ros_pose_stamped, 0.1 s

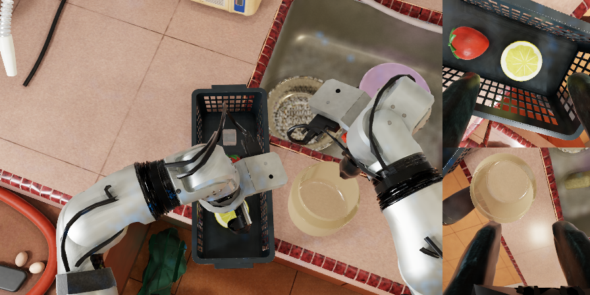R 306 -180 214, 0 2 -100, 77 -64 -1, 41. L 268 -9 104, 5 -15 -99, -94 -35 0, 73. Camera 76 5 922, 32 1 -95, 2 -100 0
right_pose: {position: {x: 0.3055, y: -0.1801, z: 0.2136}, orientation: {x: -0.906, y: -0.423, z: -0.007, w: 0.009}}
right_gripper: {position: 0.0407}
left_pose: {position: {x: 0.2680, y: -0.0091, z: 0.1040}, orientation: {x: 0.818, y: -0.570, z: 0.067, w: 0.048}}
left_gripper: {position: 0.0728}

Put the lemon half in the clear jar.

right_gripper: {position: 0.0422}
left_pose: {position: {x: 0.2676, y: -0.0083, z: 0.0914}, orientation: {x: 0.818, y: -0.570, z: 0.067, w: 0.048}}
